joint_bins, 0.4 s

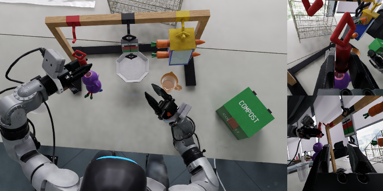R joints -23 -30 37 11 66 -41 43, 295 -44 165, 50 66 56, 86 -48 -20, 28. L joints -44 57 21 -14 -85 76 -6, 331 138 243, 69 -66 -30, -61 -75 25, 18. Camera 86 -43 927, 24 2 -97, 10 -100 0

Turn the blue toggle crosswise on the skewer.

128 128 128 128 128 128 128 90 113 149 104 136 136 118 116 2
